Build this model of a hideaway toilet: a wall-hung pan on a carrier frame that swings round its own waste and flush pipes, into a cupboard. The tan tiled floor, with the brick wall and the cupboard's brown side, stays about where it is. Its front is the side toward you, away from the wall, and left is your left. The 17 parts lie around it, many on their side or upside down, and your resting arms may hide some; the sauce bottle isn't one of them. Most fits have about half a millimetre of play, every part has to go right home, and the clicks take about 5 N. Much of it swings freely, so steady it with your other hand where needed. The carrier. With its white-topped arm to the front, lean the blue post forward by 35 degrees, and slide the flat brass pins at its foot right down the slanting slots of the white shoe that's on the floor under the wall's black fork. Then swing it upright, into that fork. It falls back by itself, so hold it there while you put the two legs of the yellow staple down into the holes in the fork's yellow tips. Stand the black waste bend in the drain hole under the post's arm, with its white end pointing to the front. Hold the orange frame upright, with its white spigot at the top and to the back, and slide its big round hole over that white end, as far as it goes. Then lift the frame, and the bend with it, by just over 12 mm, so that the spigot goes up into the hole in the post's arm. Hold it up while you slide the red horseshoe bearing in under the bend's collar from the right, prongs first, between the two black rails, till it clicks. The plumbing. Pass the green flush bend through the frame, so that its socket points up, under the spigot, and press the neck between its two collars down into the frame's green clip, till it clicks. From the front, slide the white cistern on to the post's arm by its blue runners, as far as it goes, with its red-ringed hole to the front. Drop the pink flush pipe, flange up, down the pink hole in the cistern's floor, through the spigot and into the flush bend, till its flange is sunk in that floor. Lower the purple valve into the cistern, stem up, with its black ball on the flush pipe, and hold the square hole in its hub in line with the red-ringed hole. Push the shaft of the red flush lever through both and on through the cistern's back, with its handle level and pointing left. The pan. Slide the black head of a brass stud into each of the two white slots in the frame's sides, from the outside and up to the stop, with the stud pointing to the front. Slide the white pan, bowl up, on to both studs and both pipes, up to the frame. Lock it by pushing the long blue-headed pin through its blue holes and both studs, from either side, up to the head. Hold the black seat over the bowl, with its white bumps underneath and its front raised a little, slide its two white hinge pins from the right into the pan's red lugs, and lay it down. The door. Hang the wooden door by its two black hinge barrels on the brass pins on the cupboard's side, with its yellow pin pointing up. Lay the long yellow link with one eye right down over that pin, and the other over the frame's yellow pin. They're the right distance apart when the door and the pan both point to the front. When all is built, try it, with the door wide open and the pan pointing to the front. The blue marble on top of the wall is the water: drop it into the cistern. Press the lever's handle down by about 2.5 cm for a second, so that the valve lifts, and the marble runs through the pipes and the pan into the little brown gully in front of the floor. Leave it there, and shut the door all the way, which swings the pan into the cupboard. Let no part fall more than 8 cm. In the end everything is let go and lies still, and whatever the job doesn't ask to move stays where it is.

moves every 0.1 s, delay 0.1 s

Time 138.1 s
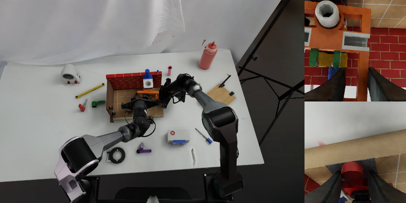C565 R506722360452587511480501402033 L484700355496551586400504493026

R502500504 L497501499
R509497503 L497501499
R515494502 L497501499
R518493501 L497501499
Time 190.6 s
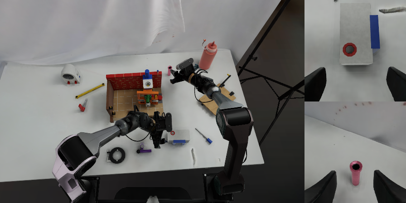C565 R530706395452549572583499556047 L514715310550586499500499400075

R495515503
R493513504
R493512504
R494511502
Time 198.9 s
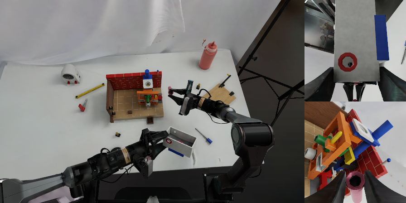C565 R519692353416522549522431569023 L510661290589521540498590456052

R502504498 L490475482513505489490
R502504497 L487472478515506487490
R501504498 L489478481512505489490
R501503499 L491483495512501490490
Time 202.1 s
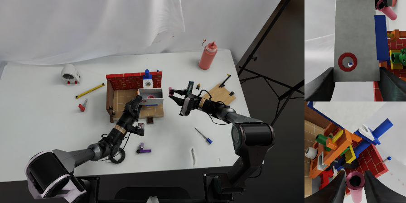C565 R520692352416522549523432569023 L486678338551502586500600497052

L496499512503498499490
L497499511503499499490
L498500510
L499499510503499499490
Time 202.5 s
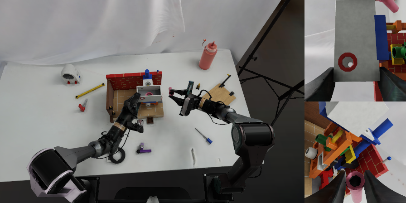C565 R520692352416522549523432569023 L484678341549503587500600497052

L499498508503499499490
L499497505503499499490
L499497503
L500497502
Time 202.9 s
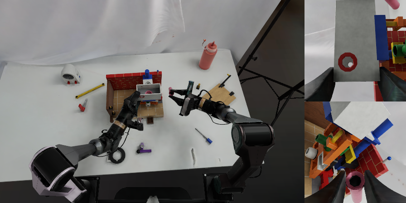C565 R520692352416522549523432569023 L484679343548502588500600497052

L500497502
L500497502
L500498501
hold
hold
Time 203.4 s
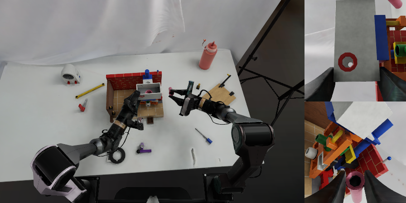C565 R520692352416522549523432569023 L484678344548500588500600499052

hold
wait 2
L500501500
L501502500501499502490
L501502500
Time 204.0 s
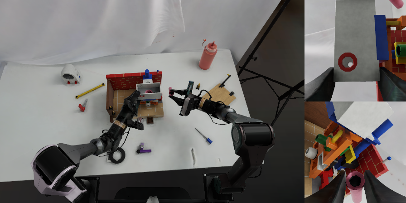C565 R520692352416522549523432569023 L484678344548500588500600500052

hold
hold
hold
hold
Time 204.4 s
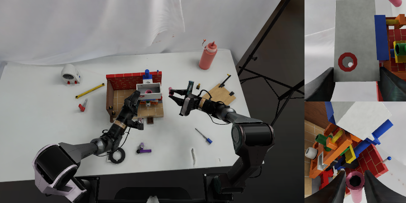C565 R520692352416522549523432569023 L484679344547500588499600501052

hold
hold
hold
hold
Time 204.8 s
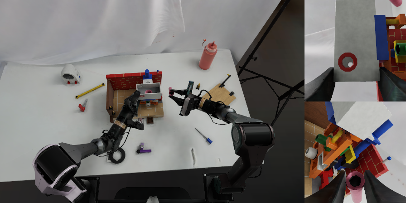C565 R520692352416522549523432569023 L484679344547500588499600501052

hold
L500500500499500499490
L499500500499499498490
hold
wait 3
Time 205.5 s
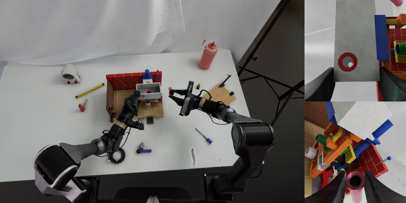C565 R520692352416522549523432569023 L484679344546500589499600501052

L499500503
L499500505
L499500505
L498500506
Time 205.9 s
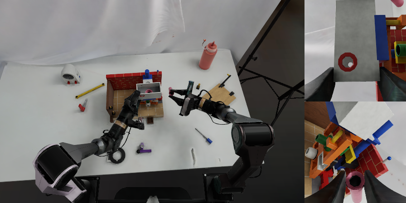C565 R520692352416522549523432569023 L484678344546499589501600500052

L498500507
L499500508
L499501508
L499502506
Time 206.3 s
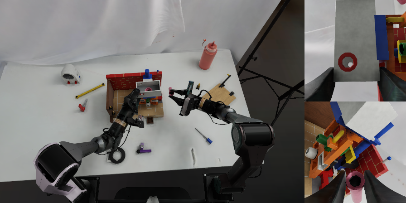C565 R520692352416522549523432569023 L484678346546499589501600501052

L499502504
L499502502
L499501502
hold
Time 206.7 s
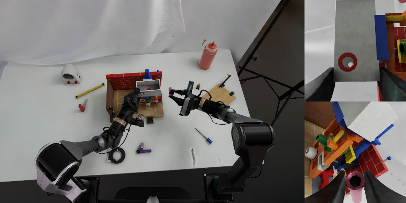C565 R520692352416522549523432569023 L483678347546499589501600501052

hold
hold
hold
hold
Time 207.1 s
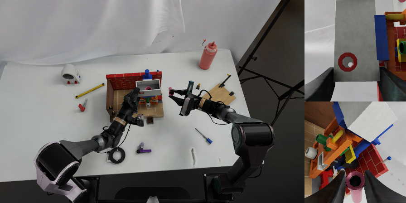C565 R520692352416522549523432569023 L483678347546500589501600500052

hold
L500500504
L500500507
L500500509
L499500509
L499500509
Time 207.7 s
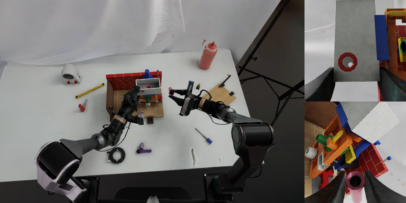C565 R520692352416522549523432569023 L483678350546500589501600500052

L499500509500501500490
L499500508
L500500505
L500500502
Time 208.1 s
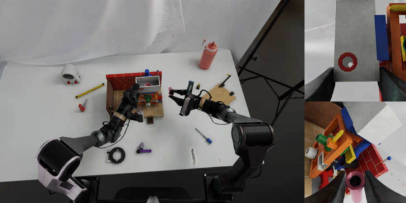C565 R520692352416522549523432569023 L483678352547500588501600500052

hold
hold
L499500504
L499499507
L498499509
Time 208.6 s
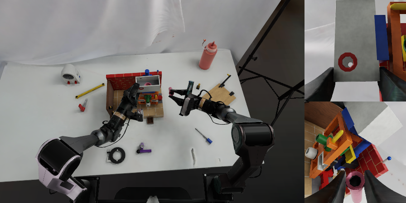C565 R520692352416522549523432569023 L483678353547500588500600500052

L498499509501499499490
L498499507
L498499507
L498498508
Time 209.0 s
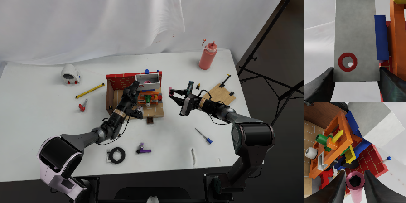C565 R520692352416522549523432569023 L483678356547500588501600500052

L498498506
L498498504
L499498502
L499499501
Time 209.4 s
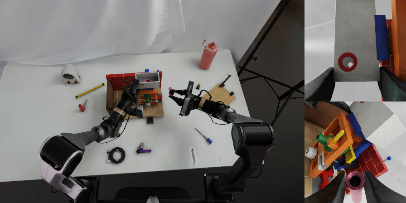C565 R520692352416522549523432569023 L482678357547499588501600500052

L498499501
L498499501
L499499501
hold
L499499501
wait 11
L500499500500500500514
L500499500500500500510
L500500500500500500507
L501505498
